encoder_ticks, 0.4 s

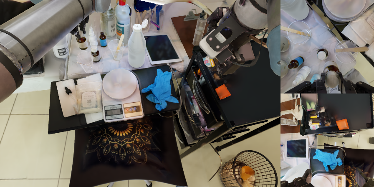R joints 77 -115 108 -97 -84 -106, 400 -237 360, 25 5 -97, -97 -7 -25, 87. L joints 68 -59 72 -103 -88 -74, 704 171 173, 2 5 -100, -79 61 1, 28. Camera 73 -1 752, 49 -8 -87, -9 -100 4
2919,745,3277,943,1087,838,87,2816,1379,2868,875,1051,1207,28

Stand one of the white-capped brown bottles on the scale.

2919,745,3277,943,1087,838,88,2807,1360,2844,915,1053,1197,20
